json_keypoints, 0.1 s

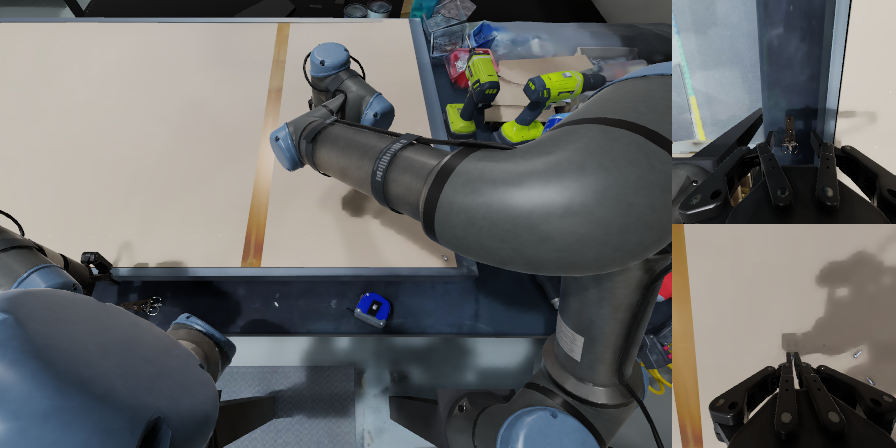R 613 -6 27, -1 -1 -100, 15 -99 1, 6. L 256 474 30, 0 0 -100, 100 0 0, 60. Camera 88 -11 692, 46 -1 -89, 0 -100 1
{"right": {"points": [614.8, -5.1, 146.5, 611.5, 7.1, 26.5, 615.4, -19.0, 26.6]}, "left": {"points": [255.9, 473.5, 149.8, 296.1, 474.0, 29.8, 216.1, 473.9, 29.7]}}

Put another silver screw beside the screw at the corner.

{"right": {"points": [615.4, -5.3, 148.9, 612.8, 4.2, 28.9, 615.8, -15.6, 28.9]}, "left": {"points": [255.8, 473.6, 149.7, 296.1, 473.9, 29.7, 216.1, 473.9, 29.6]}}
